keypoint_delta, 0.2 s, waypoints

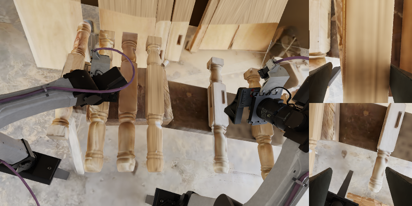R 368 486 226, -13 72 68, 98 1 17, 87. L -75 696 339, -6 76 65, 100 5 3, 87. Camera 850, 19 90 40, 98 -21 0

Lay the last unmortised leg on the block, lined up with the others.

R500500500496500499504500501 L484439506514492500513503506
